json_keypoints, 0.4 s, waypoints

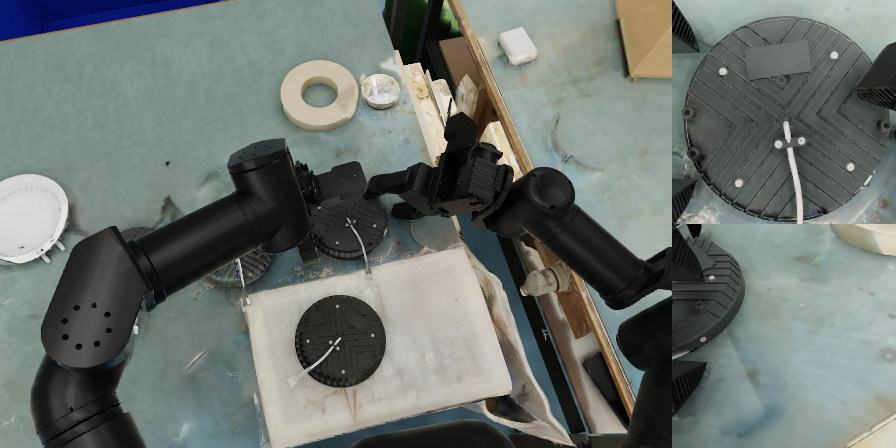R 513 -117 17, 30 50 -81, -42 -69 -59, 62. L 496 29 -15, 1 -12 -99, -100 -6 -1, 94. Camera 155 54 889, 36 -9 -93, -23 -97 0
{"right": {"points": [476.7, -177.2, 114.5, 530.7, -88.6, 41.4, 495.9, -145.4, -6.8]}, "left": {"points": [494.0, 43.5, 104.1, 438.4, 26.0, -15.4, 552.6, 32.5, -14.7]}}

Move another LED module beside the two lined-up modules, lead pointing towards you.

{"right": {"points": [477.5, -168.0, 112.3, 531.2, -79.4, 39.5, 497.0, -135.3, -8.5]}, "left": {"points": [494.0, 35.1, 101.6, 438.1, 16.8, -17.6, 552.3, 23.9, -17.3]}}
